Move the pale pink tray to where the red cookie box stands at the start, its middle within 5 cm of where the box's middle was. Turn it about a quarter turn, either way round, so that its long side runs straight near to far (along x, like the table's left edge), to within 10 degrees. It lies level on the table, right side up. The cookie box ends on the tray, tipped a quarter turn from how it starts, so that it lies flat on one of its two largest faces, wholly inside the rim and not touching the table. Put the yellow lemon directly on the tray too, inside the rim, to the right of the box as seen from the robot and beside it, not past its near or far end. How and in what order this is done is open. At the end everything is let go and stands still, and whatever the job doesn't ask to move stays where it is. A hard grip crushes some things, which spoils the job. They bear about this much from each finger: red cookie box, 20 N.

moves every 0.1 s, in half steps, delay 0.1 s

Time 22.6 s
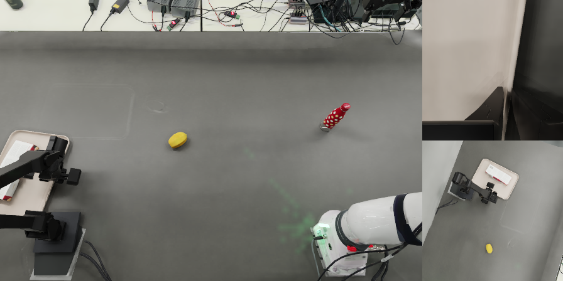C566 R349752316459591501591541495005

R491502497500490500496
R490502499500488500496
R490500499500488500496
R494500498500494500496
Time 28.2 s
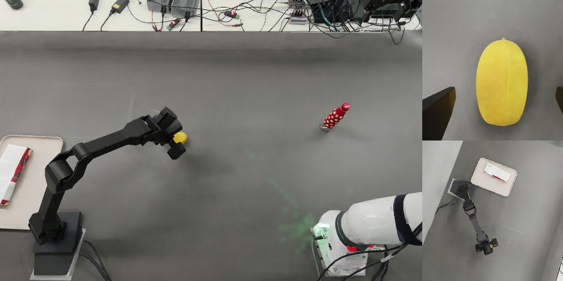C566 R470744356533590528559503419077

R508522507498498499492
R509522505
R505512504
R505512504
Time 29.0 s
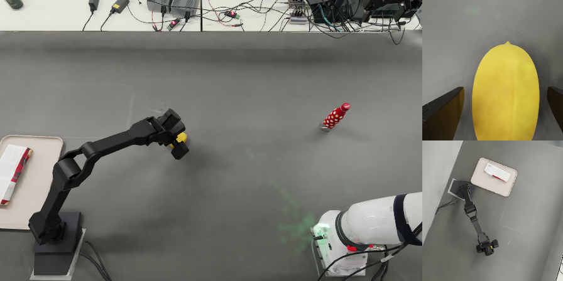C566 R472750357533590527560503420063

R500498500500500500492
R501500498500500500495
R501500498500500500492
R501500498500500500492
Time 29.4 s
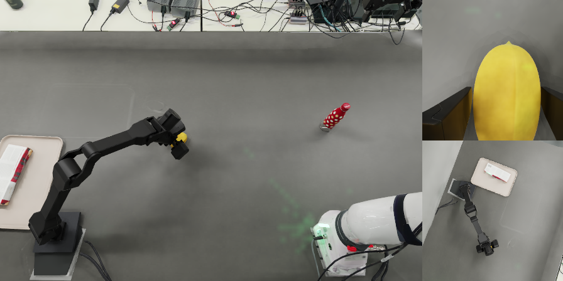C566 R472750357533590527560503420047

R500500500500500500492
R500502500500500500492
R500500500500500500495
R500500500500500500492
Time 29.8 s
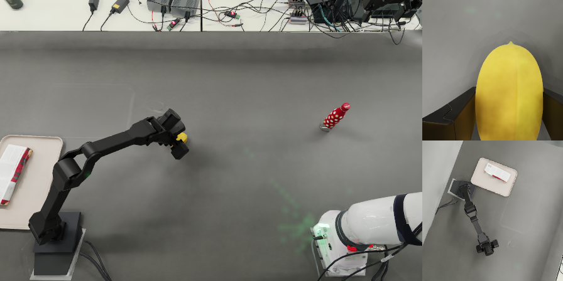C566 R472750357533590527560503420043

R500500500500500500495
R500500500500500500495
R500496500500500500506
R500496500
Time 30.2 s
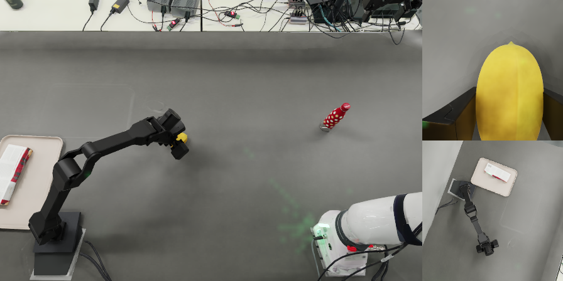C566 R472750357533590527560503420042

R502488501
R500482500
R500478500
R500476500
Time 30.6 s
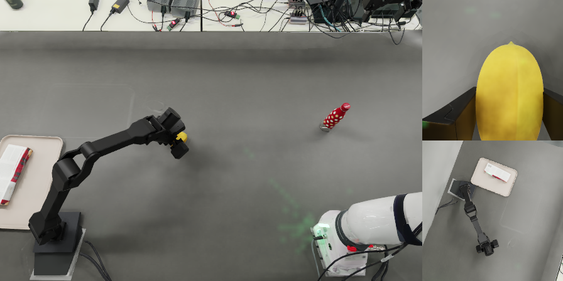C566 R472747357533591527560503420042

R500476500
R500476500
R500478500
R500482500
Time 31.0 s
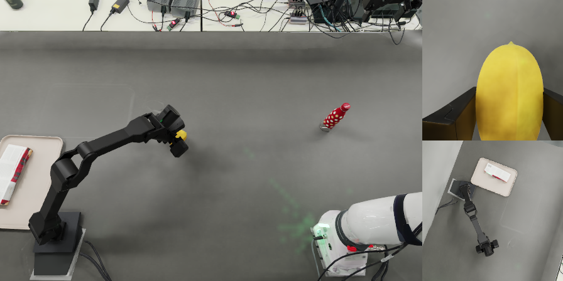C566 R472743357533590527560503420042

R502490501
R502496501
hold
hold
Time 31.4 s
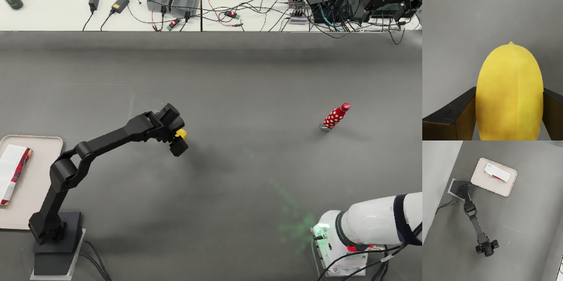C566 R472741357533590527560503420042

hold
R494498506
R470496520500498500500
R442492533499494502500
R411488550499490502500
R382486557499486504500
R355484561499484504500
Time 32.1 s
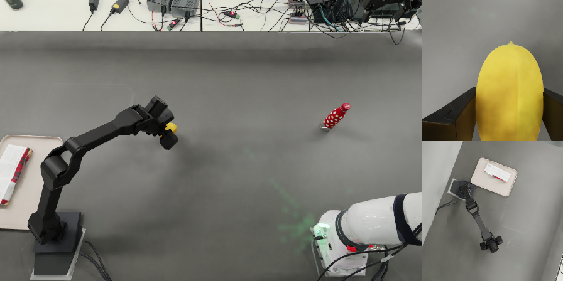C566 R455738367530591529565503424042

R332484555499482504500
R312482544497480501500
R296484528497478501500
R288486509497476501500
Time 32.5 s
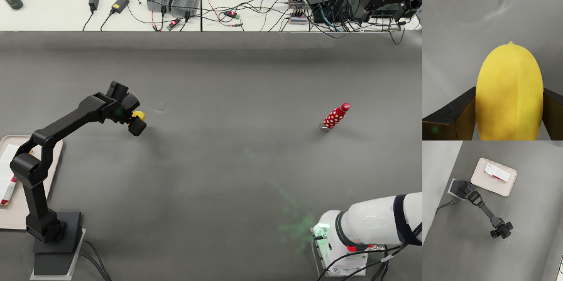C566 R424735376525592531574503433042

R288488485499476502500
R291492461497476501500
R303498440497476501500
R316502419498474499500
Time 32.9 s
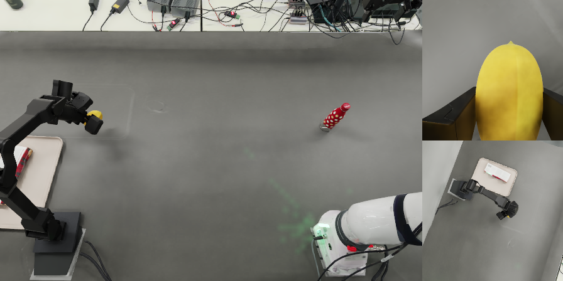C566 R376732371518592534586503448042

R335506402500474500500
R359512391500476500500
R383514389501476498500
R405518388501476498500
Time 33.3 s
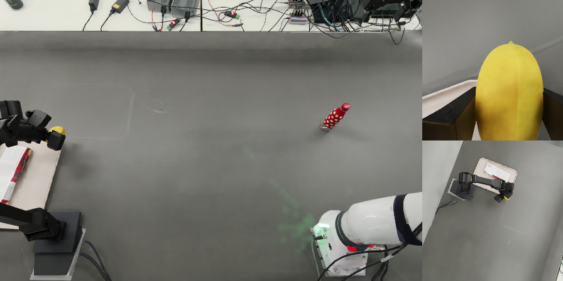C566 R346734350512592537594502465042

R426520393503478499500
R445522401503480499500
R460520413503482499500
R472518425500486500500
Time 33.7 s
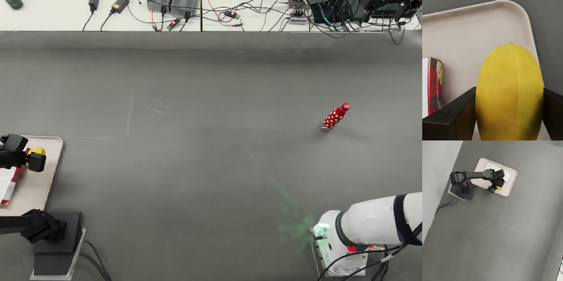C566 R334737330507591540598502479042

R484516440500490500500
R491512457502492501500
R496508475
R499504491
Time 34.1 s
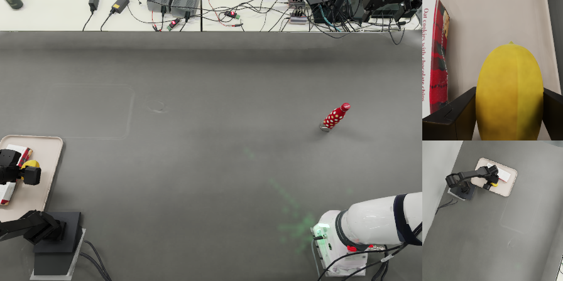C566 R331740321504591541599502485042

hold
hold
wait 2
R500510500
R500516500
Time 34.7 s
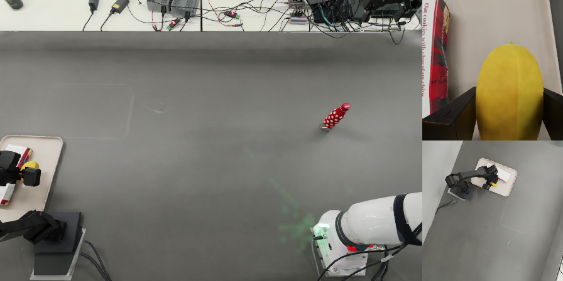C566 R331740321504591542599503485042

R502524501
R501528498
R501528498
R501526498
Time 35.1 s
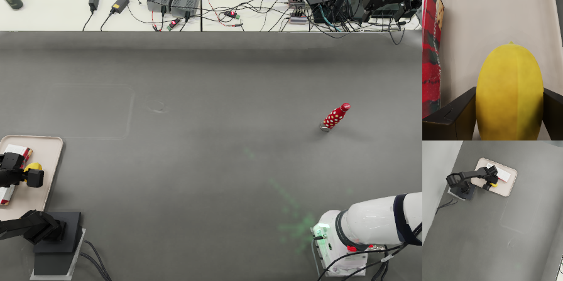C566 R332745321504591542599503485042

R500520500
R500518500
R499510502500498500515
R502504501500500500515
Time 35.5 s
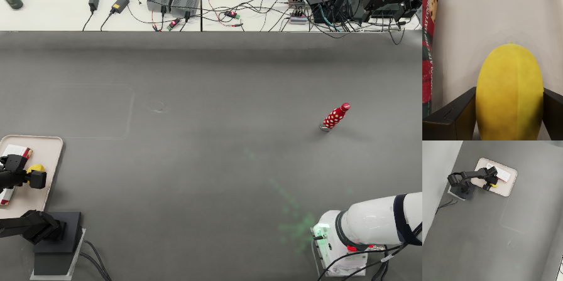C566 R332748321504591542599503485045

R500502500498500499508
hold
hold
hold
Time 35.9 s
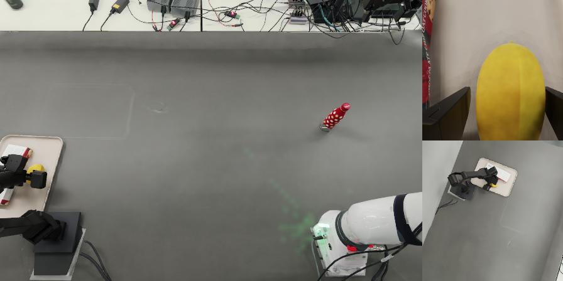C566 R332749321504591541599502485055

hold
R500496500
R500492500
R500484500
R500476500
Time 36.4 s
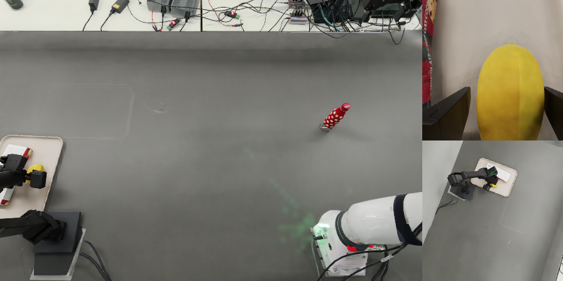C566 R332748321504591541599502485055

R500470500
R500472500
R500472500
R500470500
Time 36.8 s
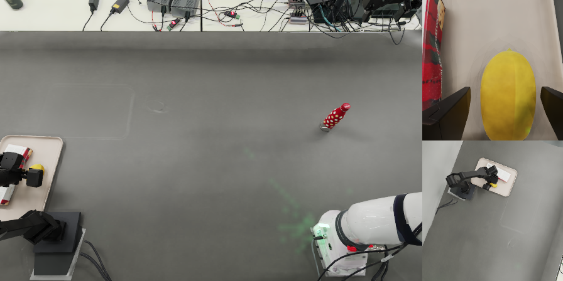C566 R332742321504591541599502485055

R500470500502500501506
R500472500500500500506
R500470500500500500511
R501470498500500500507
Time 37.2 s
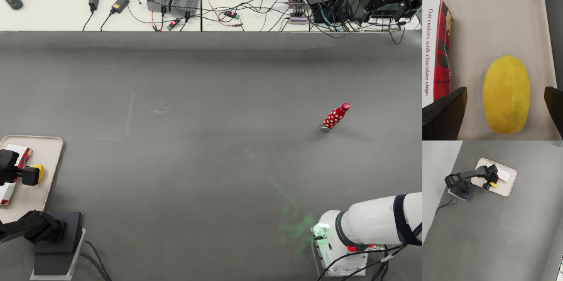C566 R332737321504591541599503485063

R501472498500500500511
R500472500500500500506
R500474500500500500510
R500476500500500500505
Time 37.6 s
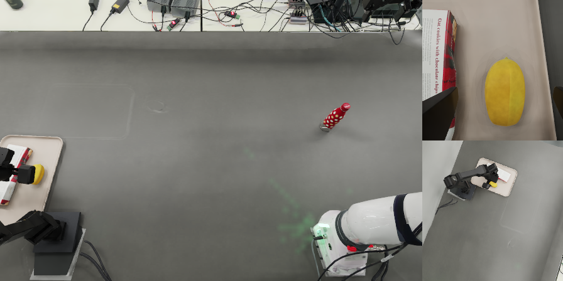C566 R332731321504591541599503485076

R500486500
R500494500
hold
hold
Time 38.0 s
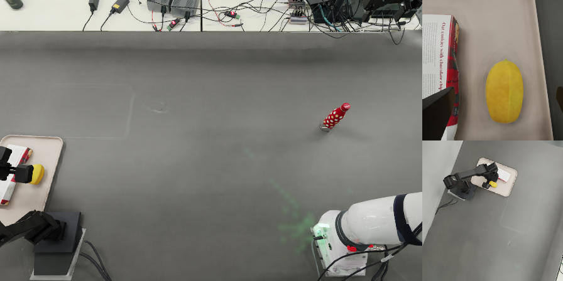C566 R331729321504591541599503485080

hold
hold
hold
hold
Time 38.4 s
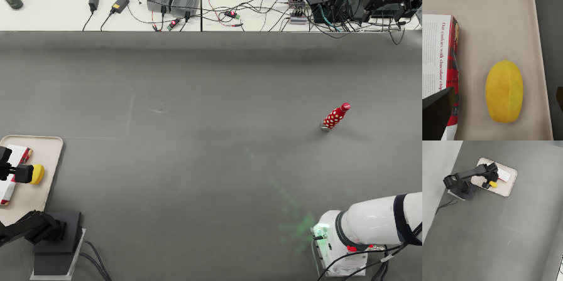C566 R332729321504591541599503485080

hold
hold
hold
hold
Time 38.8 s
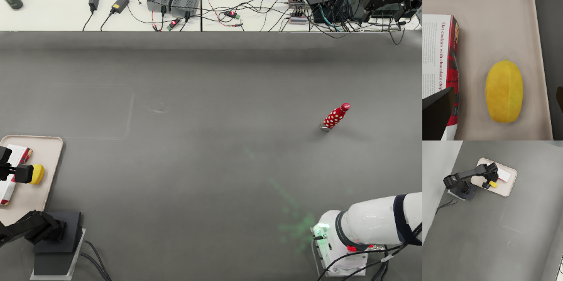C566 R332729321504591541599503485080

hold
hold
hold
hold
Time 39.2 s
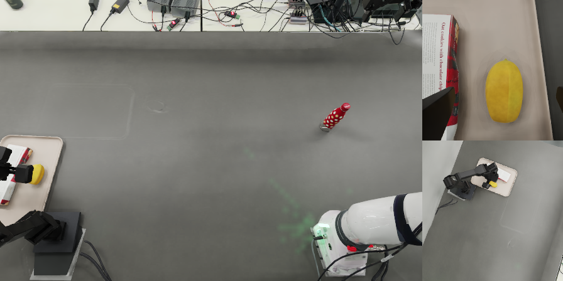C566 R332729321504591541599503485080

done
